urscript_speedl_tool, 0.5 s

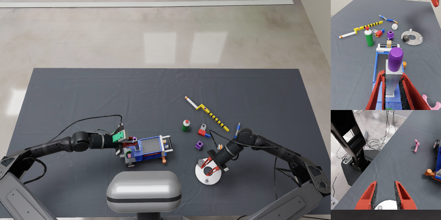R 191 983 199, -60 67 -43, -54 6 84, 32. L -126 976 325, 85 50 17, 19 0 -98, 16. Camera 1208, 2 89 45, 100 -2 0

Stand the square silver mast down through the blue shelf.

speedl(in_tool([0.000, 0.000, 0.000, 0.00, 0.00, 0.00]), a=5) # right
rq_move(171) # right
speedl(in_tool([-0.008, 0.001, 0.006, 0.00, 0.00, 0.00]), a=5) # left
rq_move(255) # left
